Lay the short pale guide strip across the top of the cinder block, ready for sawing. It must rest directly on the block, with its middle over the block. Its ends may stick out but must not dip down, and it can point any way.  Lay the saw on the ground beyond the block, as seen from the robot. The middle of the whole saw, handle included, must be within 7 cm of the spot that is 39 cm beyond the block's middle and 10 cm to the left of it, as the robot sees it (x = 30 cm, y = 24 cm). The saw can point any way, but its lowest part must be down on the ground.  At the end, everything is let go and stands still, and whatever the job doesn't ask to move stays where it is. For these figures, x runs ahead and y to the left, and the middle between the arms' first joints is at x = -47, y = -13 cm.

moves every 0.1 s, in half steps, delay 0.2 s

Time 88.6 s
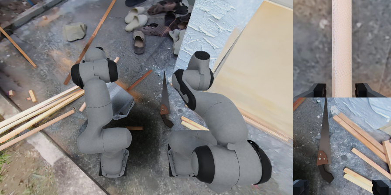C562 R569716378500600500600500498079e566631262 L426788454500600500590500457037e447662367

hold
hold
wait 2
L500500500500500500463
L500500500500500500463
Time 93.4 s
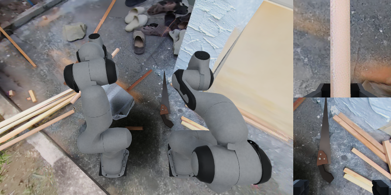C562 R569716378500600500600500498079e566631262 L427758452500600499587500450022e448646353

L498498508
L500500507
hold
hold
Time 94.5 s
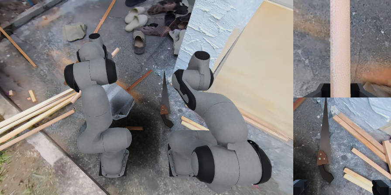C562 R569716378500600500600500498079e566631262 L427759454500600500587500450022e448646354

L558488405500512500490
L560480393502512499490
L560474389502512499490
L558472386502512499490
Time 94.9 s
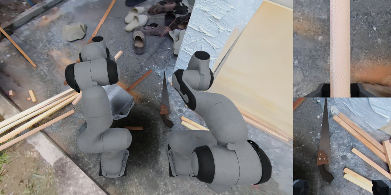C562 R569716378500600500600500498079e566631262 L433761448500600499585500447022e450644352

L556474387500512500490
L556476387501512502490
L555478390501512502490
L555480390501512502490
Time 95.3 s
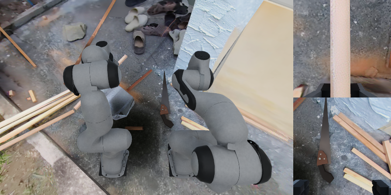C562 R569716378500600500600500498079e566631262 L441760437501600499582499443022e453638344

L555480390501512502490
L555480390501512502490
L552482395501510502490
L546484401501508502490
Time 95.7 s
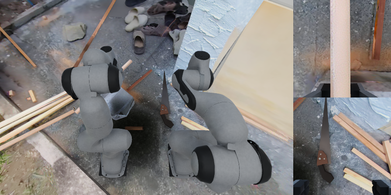C562 R569716378500600500600500498079e566631262 L449760426501600499578499438022e455634337

L537486412501506502490
L529496425
L522502437501502502490
L517506447
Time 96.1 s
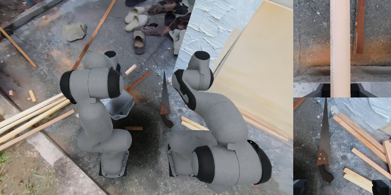C562 R569716378500600500600500498079e566631262 L456760416501600499575498434022e456631331

L514506454501500502490
L512504458
L511506463
L509508467
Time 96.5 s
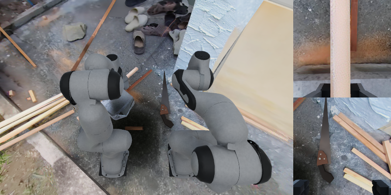C562 R569716378500600500600500498079e566631262 L458762412501600499574498432022e457630329

L507512471
L506508474
L506508474
L506506477
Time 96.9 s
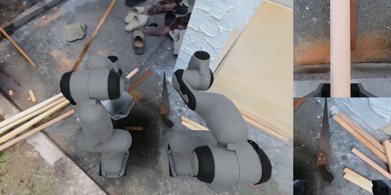C562 R569716378500600500600500498079e566631262 L458763411501600499573499432022e457630329

L506504477
L507504478
L507504478
L505502479
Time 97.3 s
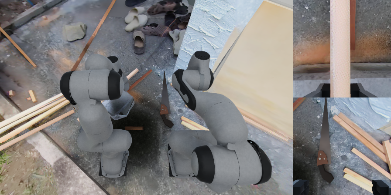C562 R569716378500600500600500498079e566631262 L458763411501600499574499432022e457630329

L502500484
L499496491
L498494494
L498494494
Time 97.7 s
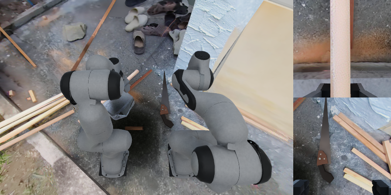C562 R569716378500600500600500498079e566631262 L459764409500600499574499433022e457630329

L498494494
L498494494
L498494497
L496494501
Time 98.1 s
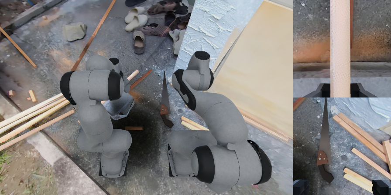C562 R569716378500600500600500498079e566631262 L459764408500600499574499433022e457630329

L497496502
L498498504
hold
hold
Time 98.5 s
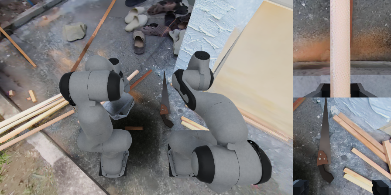C562 R569716378500600500600500498079e566631262 L459764408500600500574500433022e457630328

hold
L499500503500502500529
L499500503500502500529
L499500503500502500528
L499500503500502500507
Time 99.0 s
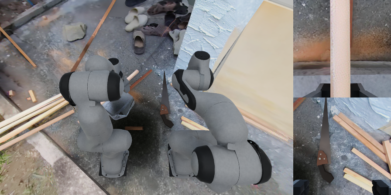C562 R569716378500600500600500498079e566631262 L459764408500600500574500433033e457630328

hold
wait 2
L499478503
L499454503
R500480500 L508426494500490500505
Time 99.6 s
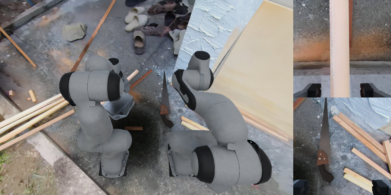C562 R569716378500600500600500498079e566631262 L459763408500600500574500433050e457629327

R500460500 L519404485500480500505
R500432500 L540420466502472499506
R501410497 L558446451503468501500
R499424496 L552478452502476499500
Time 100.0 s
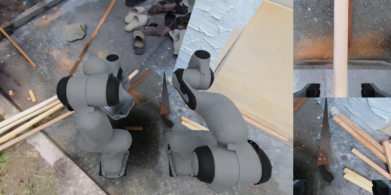C562 R569714379500600500600500498079e566632262 L460755408500600499577499436053e457627321

R500418493 L560502442502476499500
R499416491 L565514439499476498500
R498436494 L554514451501480497500
R498438494 L562514448503480498500
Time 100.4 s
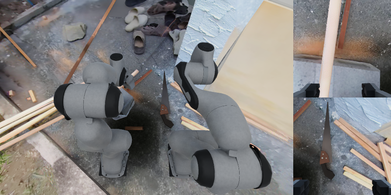C562 R569703379500600500600500498079e566633260 L467749402499600499584500446054e458625311

R498446494 L568512444503476498500
R498462494 L577512435505472497505
R497474495 L585512430505470497505
R498488494 L587510429505470494505
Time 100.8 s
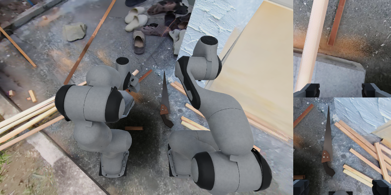C562 R569694379500600500600500498079e566633258 L474751396498600498589501454055e460625308

R498494494 L584510428505470494500
R498496494 L582510429505470494500
R498496494 L581510430505468494500
R497496495 L582512429505468494500
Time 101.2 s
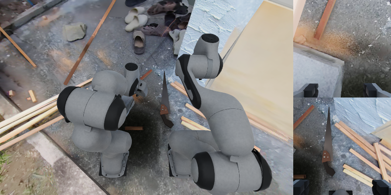C562 R569692379500600500600500498079e566633258 L486752387498600497594501465058e462624304

R498496497 L581512430505468494500
L581512430505470494505
L581510430505470494505
L579512431505470494505
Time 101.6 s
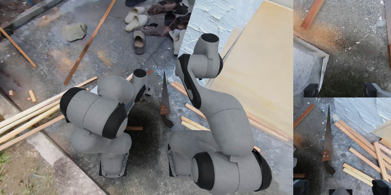C562 R569691378501600500600499498079e565633258 L498754378498600498598502478058e463624300

L580514433505468494500
L581518438505468494500
L583524444504466495500
L585534451503466493500
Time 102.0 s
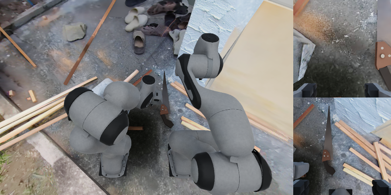C562 R569691378501600500600499498079e565634258 L509756369498600499600502491061e465625298

L589544456500466493500
L593558466498468494500
L597566475495468493500
L580556486494476492500
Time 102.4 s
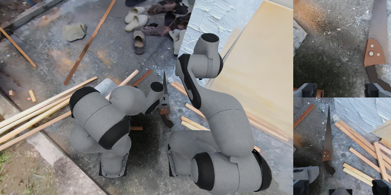C562 R569691378501600500600499498079e565634258 L519757362497600502600503506061e468625298

L577558496490478490500
L569556501492480491500
L565554504493480490500
L556548503493482490500
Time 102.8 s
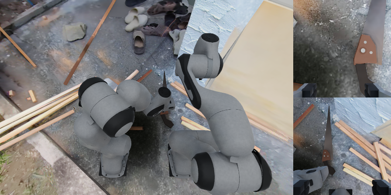C562 R569691378501600500600499498079e565634258 L529763359496600503599503517061e471626308

L550546502492484491500
L544542501493486493500
L545538498493488493500
L543536495494490495500
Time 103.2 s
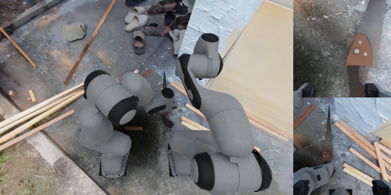C562 R569691378501600500600499498079e566634258 L534767360497600503597502524061e474628318

L540536495495492493500
L538536496495492493500
L538536496495490493500
L534534496494492495500
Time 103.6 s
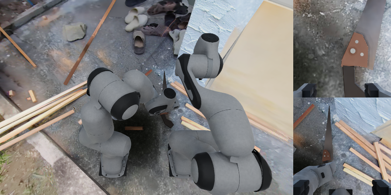C562 R569691378500600500600500498079e566634258 L537769360498600502596502527061e475630322

L528532495494492495500
L525528495494494495500
L521526495497496495500
L521524495497496495500
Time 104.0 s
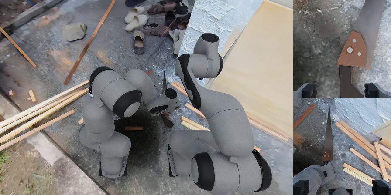C562 R569691378500600500600500498079e566634258 L539770360498600502596501529061e476631324

L520524494497496495500
L517522493495496496500
L514518495
L507512500
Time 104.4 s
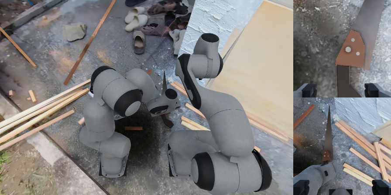C562 R569691378500600500600500498079e566634258 L540772360499600502595500530061e477632326

L504504502
L499496503
L498492501
L497492499
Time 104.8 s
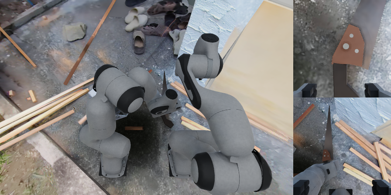C562 R569691378500600500600500498079e566634258 L542774359500600499595500531061e479634329

L497492499
L496492498
L496492498
L496492498
L496492498
L496492498
L496510498503502501495
L495528496500502500495
L495548496500500500489
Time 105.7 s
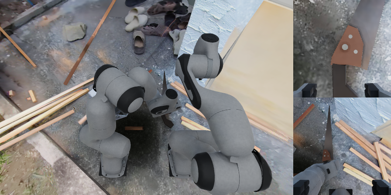C562 R569691378500600500600500498079e566634258 L542774360500600500595500531061e479634329

L497564495
L497578492494498499495
L500586493493498500500
L502578496493498500500
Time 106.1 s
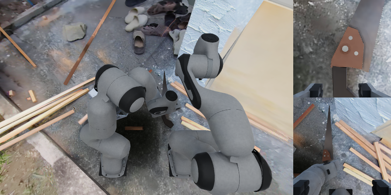C562 R569691378500600500600500498079e566634258 L541776360500600503596499530046e481635330

L506566501
L509550506
L510540508
L509530506
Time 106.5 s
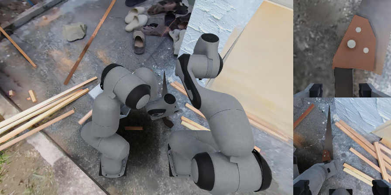C562 R569691378500600500600500498079e566634258 L540784358500600501595500530046e485638334

L507528507
L506526505497500499496
L506526505
L505526504
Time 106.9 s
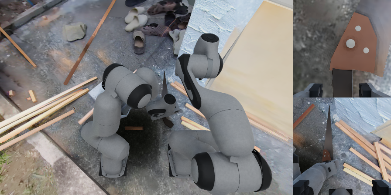C562 R569691378500600500600500498079e566634258 L541785359500600501595500530046e486639336

L504520502497498499505
L504514502
L503504501
L503496501
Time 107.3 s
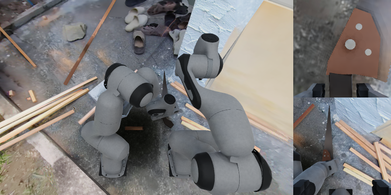C562 R569691378500600500600500498079e566634258 L541788359500600500595500530040e488641338

L500492500502500499496
L499490498
L497492499
L496492501501500502506
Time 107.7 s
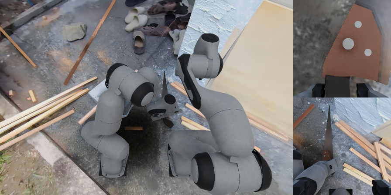C562 R569691378500600500600500498079e566634258 L542789359500600499595500530036e489643339

L494492499
L494492499
L494492499
L494492499
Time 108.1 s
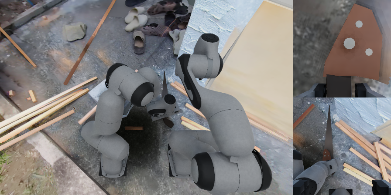C562 R569691378500600500600500498079e566634258 L542789359501600499595500530036e488643339

L494492499
L494494499501500502464
L493496497501500502464
L495496496500500500472
L496496498500500500472
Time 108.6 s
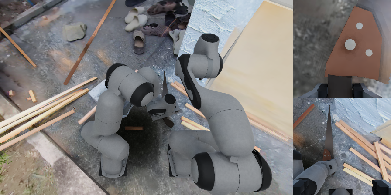C562 R569691378500600500600500498079e566634258 L542788360500600500595500530029e488642338

L496496498500500500472
L497476499
L498456501
L491426504
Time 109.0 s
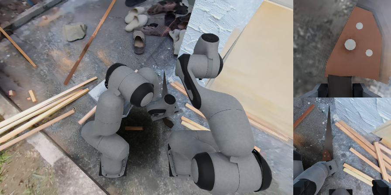C562 R569691378500600500600500498079e566634258 L541788359500600500595500530029e488641338

L481404508
L459386514
L439378517
L432386517
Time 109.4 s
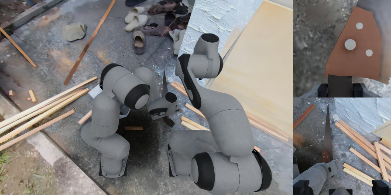C562 R569691378500600500600500498079e566634258 L541780359499600499595501531029e483637332

L432394517
L452428511
L476456507504504499490
L493482505
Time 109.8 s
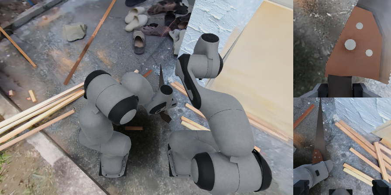C562 R569691378500600500600500498079e566634258 L532764361499600499595501532029e473628316

L505496504
L511502505497502495490
L512502507497502495490
L510502508497502495490
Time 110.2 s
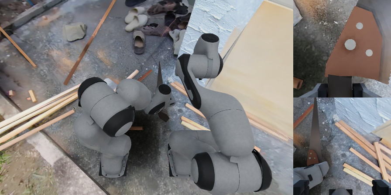C562 R569691378500600500600500498079e566634258 L529760361498600502595501531029e471626307

L510502508
L512500507
L512500507
L512502504
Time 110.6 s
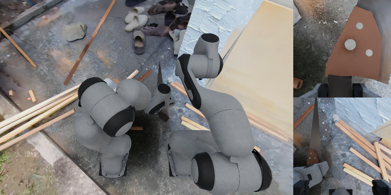C562 R569691378500600500600500498079e566634258 L529760361499600501595501531029e471626307

L508504502
L506506501
L504506499
L503506501
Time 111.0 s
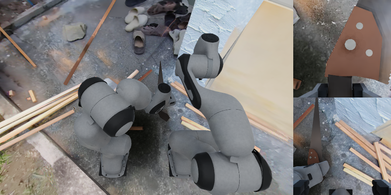C562 R569691378500600500600500498079e566634258 L530760362500600501595500530029e471626307

hold
hold
hold
hold
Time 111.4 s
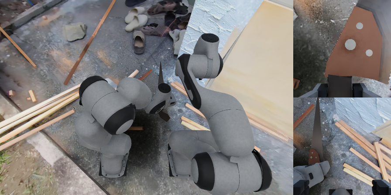C562 R569691378500600500600500498079e566634258 L531761362500600500595500530029e471626309

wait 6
L481486511
L463474520500498500490
L443462534501496502490
L426450541501494502490
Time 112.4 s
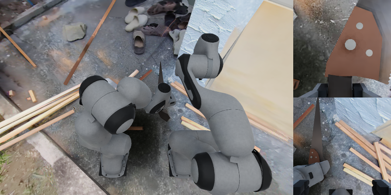C562 R569691378500600500600500498079e566634258 L530761362501600499595499531029e471626309

L417446545502492503490
L412446545503492505490
L412454545503492505490
L414462544502492503490
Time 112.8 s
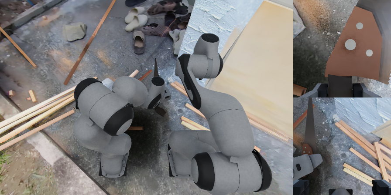C562 R569691378500600500600500498079e566634258 L522757371502600499594498533029e469625307

L415472546501492504490
L419480548499492503490
L421484551499492503490
L425486556499494503490
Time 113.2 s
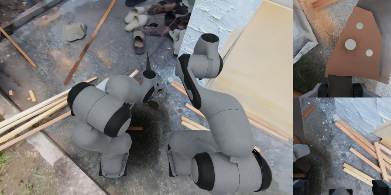C562 R569691378500600500600500498079e566634258 L510753380502600500593498538029e466625304

L430488560499494506490
L432490563498496504490
L436496566496496505490
L438502569495496503490
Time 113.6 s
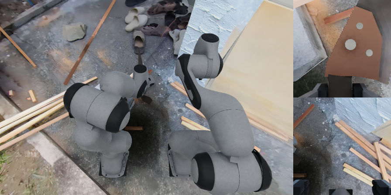C562 R569691378500600500600500498079e566634258 L499751389502600502591498542029e465625306

L439506571494494502490
L440506572494494502490
L439506573494496502490
L439506573494496502490
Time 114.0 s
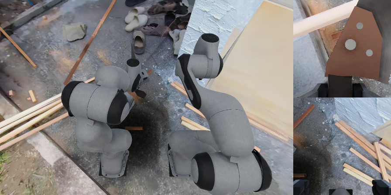C562 R569691378500600500600500498079e566634258 L488750399501600503589498546029e463625311

L438504572494496502490
L439504571495496503490
L440504572495496503490
L440504572495496503490
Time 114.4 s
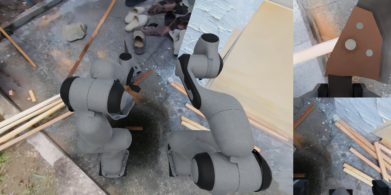C562 R569691378500600500600500498079e566634258 L478751409502600502587497550029e460627319

L441502574494496502490
L440502575494496502490
L440502575494496502490
L440502575495496503490
